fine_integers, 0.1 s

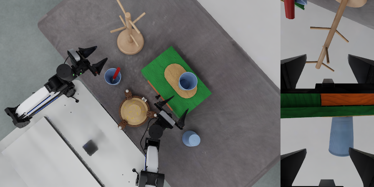R 363 -129 166, 99 10 -5, -10 99 3, 87. L 239 288 185, 100 -5 -8, 2 93 -37, 87. Camera 176 -70 1286, 7 9 -99, 75 -66 0
36326,-12890,16592,-572,16219,1029,8740,23922,28835,18474,-2658,16361,-3274,8740

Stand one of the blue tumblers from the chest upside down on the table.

38045,-11303,16032,-878,16101,1037,8740,23921,28835,18474,-2657,16361,-3273,8740
